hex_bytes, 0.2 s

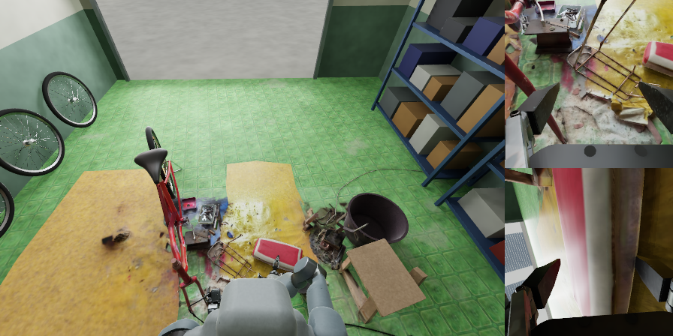R 152 1493 520, 26 53 81, -17 85 -50, 84. L -191 1282 319, -8 58 81, 100 0 10, 89. Camera 1548, -1 74 67, 100 1 0

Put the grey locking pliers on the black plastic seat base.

8048327288008008002A78008008008008008001D2
